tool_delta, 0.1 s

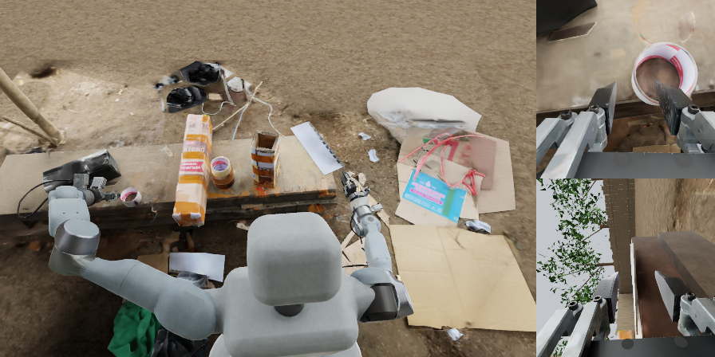R 350 1184 820, -27 0 96, 0 100 0, 40. L -698 1101 659, 3 84 55, 100 0 -4, 38. Camera 1186, -1 83 56, 100 2 0

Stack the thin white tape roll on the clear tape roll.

R500500504500500500501 L499499508501500500501
